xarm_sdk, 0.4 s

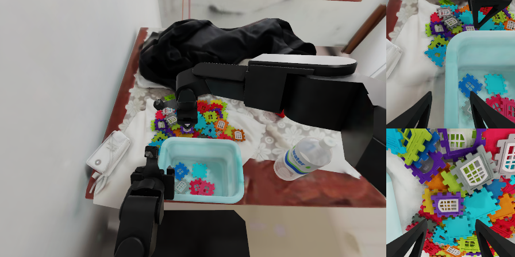R 558 40 75, -4 1 -100, 100 4 -4, 64. L 359 114 122, 70 -3 -71, -5 -100 -1, 50. Base. Camera 216 25 609, 50 -1 -87, 0 -100 1
right.set_servo_cartesian([557.9, 40.3, 74.6, -177.8, -0.4, 92.4])
right.set_gripper_position(543)
left.set_servo_cartesian([359.0, 114.1, 122.2, -179.4, -44.8, -3.0])
left.set_gripper_position(424)
base.move(0.0, 0.0, 0.0)

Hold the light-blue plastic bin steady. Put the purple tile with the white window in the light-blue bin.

right.set_servo_cartesian([552.8, 41.2, 69.5, -177.5, -0.2, 92.9])
right.set_gripper_position(552)
left.set_servo_cartesian([359.5, 113.6, 120.8, -179.6, -44.6, -2.9])
left.set_gripper_position(426)
base.move(-0.3, 0.0, 0.0)
